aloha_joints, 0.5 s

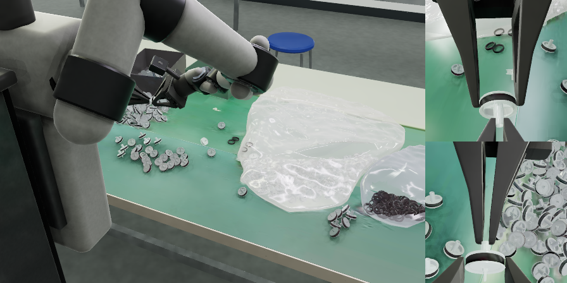R joints -50 26 -68 -74 19 -15 -45, 458 73 132, -6 82 -56, 93 25 26, 24. L joints -31 57 -57 -87 29 -33 -35, 450 106 129, 29 -90 -32, -94 -21 -27, 4. Camera -441 -506 692, 76 34 -55, 41 -91 0
[-0.541, 1.000, -1.001, -1.524, 0.506, -0.576, -0.604, 0.05, -0.868, 0.449, -1.194, -1.294, 0.330, -0.270, -0.785, 0.27]

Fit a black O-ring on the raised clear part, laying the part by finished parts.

[-0.541, 0.999, -1.001, -1.526, 0.506, -0.576, -0.604, 0.00, -0.861, 0.446, -1.189, -1.290, 0.330, -0.276, -0.788, 0.46]
